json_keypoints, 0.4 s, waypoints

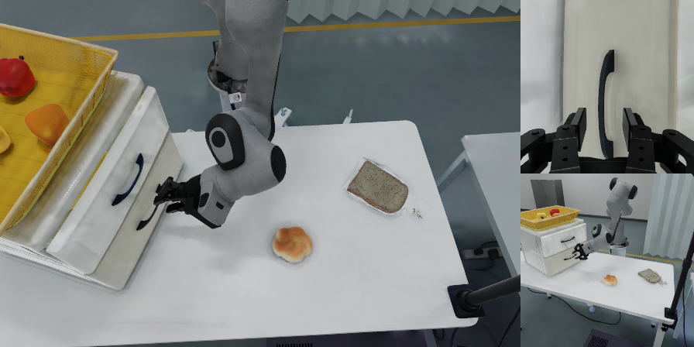R 554 -250 119, -13 -82 -55, -25 -51 82, 33. Camera 939 -54 862, -50 5 -87, 16 99 -3
{"arm": {"points": [570.4, -150.7, 185.2, 560.8, -235.9, 97.1, 547.7, -263.1, 140.9]}}

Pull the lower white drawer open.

{"arm": {"points": [565.0, -163.3, 174.9, 557.5, -248.5, 86.7, 544.5, -276.0, 130.5]}}
